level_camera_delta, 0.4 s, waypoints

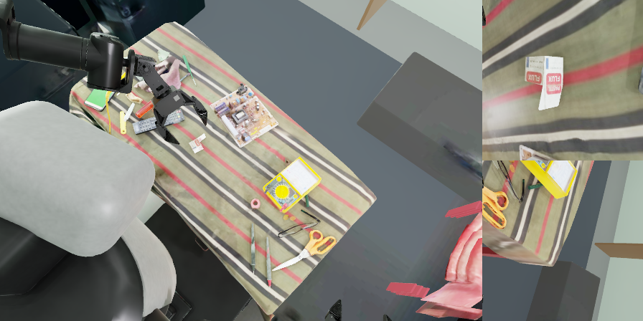R 263 731 -61, 26 57 78, 95 -1 -31, 92. L -146 853 400, 43 80 -41, 81 -14 57, 92. Camera 946, 0 94 35, 100 0 0

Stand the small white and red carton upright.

L483509511507512510500
